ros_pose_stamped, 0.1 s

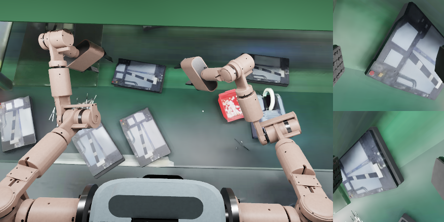R 579 -82 144, 41 40 -82, -56 -60 -57, 82. L 635 287 113, 24 -38 -89, 40 -80 45, 82. Camera 46 -11 1159, 33 0 -94, 3 -100 1
right_pose: {position: {x: 0.5788, y: -0.0817, z: 0.1436}, orientation: {x: -0.886, y: 0.353, z: -0.122, w: 0.275}}
right_gripper: {position: 0.0818}
left_pose: {position: {x: 0.6346, y: 0.2874, z: 0.1129}, orientation: {x: 0.946, y: 0.229, z: 0.074, w: 0.218}}
left_gripper: {position: 0.0817}

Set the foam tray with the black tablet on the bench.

right_pose: {position: {x: 0.6126, y: -0.0426, z: 0.1249}, orientation: {x: -0.867, y: 0.377, z: -0.128, w: 0.298}}
left_pose: {position: {x: 0.6591, y: 0.2649, z: 0.1054}, orientation: {x: 0.930, y: 0.258, z: 0.079, w: 0.249}}
